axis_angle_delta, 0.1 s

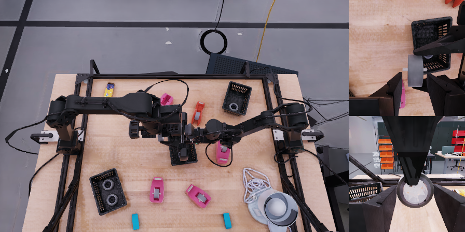R -1 74 178, 1 100 0, 100 -1 0, 42. L -4 89 201, 0 -18 -98, 0 -98 18, 29. Camera -302 61 1060, 40 -3 -92, -1 -100 3

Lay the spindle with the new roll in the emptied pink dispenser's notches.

right position: 0.0 0.0 0.0; gripper: 0.0
left position: 0.0 -0.1 -0.2; rotation: 0.79 -0.48 -0.38 0.2; gripper: 2.9
